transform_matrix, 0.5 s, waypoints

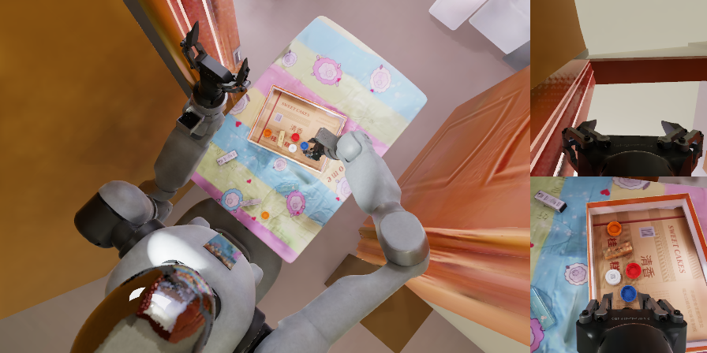R 486 27 52, -8 39 -92, 98 17 -1, 40. L 376 234 747, 30 -7 95, 8 -99 -10, 102. Camera 200 -11 1329, 8 6 -99, 65 -76 1
right matrix: -0.156 0.985 -0.076 0.486 0.902 0.173 0.394 0.027 0.402 -0.007 -0.916 0.052; gripper: 0.040
left matrix: -0.951 0.077 0.298 0.376 -0.102 -0.992 -0.070 0.234 0.291 -0.097 0.952 0.747; gripper: 0.102

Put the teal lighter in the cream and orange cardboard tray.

right matrix: -0.157 0.985 -0.075 0.459 0.900 0.174 0.400 0.015 0.407 -0.005 -0.913 0.100; gripper: 0.041
left matrix: -0.952 0.076 0.297 0.376 -0.102 -0.992 -0.071 0.234 0.290 -0.098 0.952 0.747
